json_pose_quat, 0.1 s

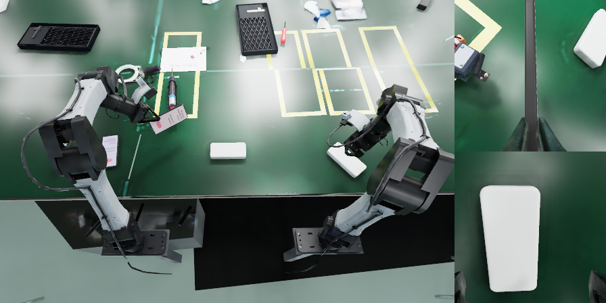R 295 -435 97, 11 2 -99, 62 -78 5, 90. L 400 258 133, 11 -66 -74, -77 -53 35, 8. Camera -113 -7 848, 46 2 -89, -1 -100 -2
{"right": {"position": [0.295, -0.435, 0.097], "rotation": [0.008, 0.943, 0.328, 0.056], "gripper": 0.090}, "left": {"position": [0.400, 0.258, 0.133], "rotation": [0.298, 0.851, -0.382, 0.201], "gripper": 0.008}}

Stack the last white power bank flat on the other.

{"right": {"position": [0.283, -0.429, 0.091], "rotation": [-0.019, 0.945, 0.323, 0.038], "gripper": 0.091}, "left": {"position": [0.399, 0.257, 0.137], "rotation": [0.309, 0.848, -0.378, 0.204], "gripper": 0.000}}
